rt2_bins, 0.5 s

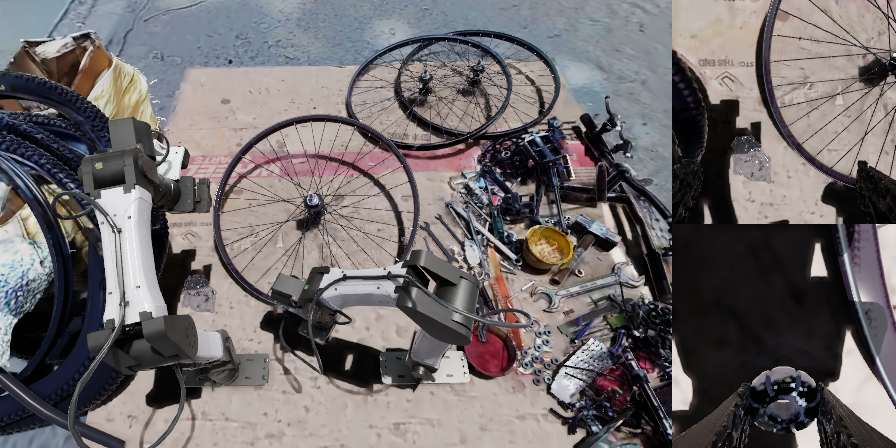R 90 5 28, 1 1 -100, 88 -47 0, 38. L 271 278 306, 44 -1 -90, 3 -100 3, 94. Camera -182 -39 919, 54 1 -84, -1 -100 -2

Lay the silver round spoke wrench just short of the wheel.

0 128 128 128 128 128 127 255 128 128 128 128 128 128 0
